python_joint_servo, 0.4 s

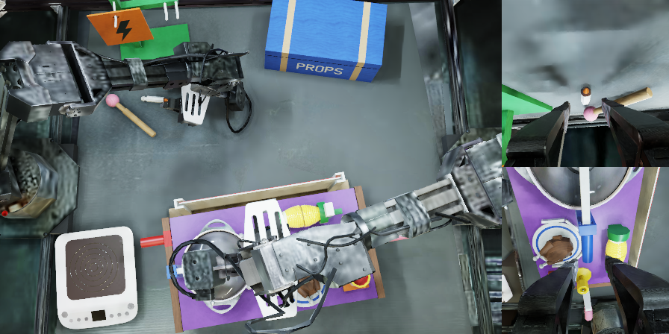R joints 19 29 -44 -3 106 12, -147 -19 246, 7 -3 -100, 99 13 6, 28. L joints 23 34 2 17 89 21, 193 195 28, 5 64 -77, -100 9 0, 33. Camera -163 12 949, 21 1 -98, -2 -100 -1
right.servo_j([0.323, 0.507, -0.767, -0.057, 1.858, 0.201])
right.gripper.move(0.028)
left.servo_j([0.395, 0.596, 0.040, 0.293, 1.549, 0.367])
left.gripper.move(0.033)

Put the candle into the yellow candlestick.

left.servo_j([0.405, 0.592, 0.101, 0.300, 1.498, 0.361])
left.gripper.move(0.034)
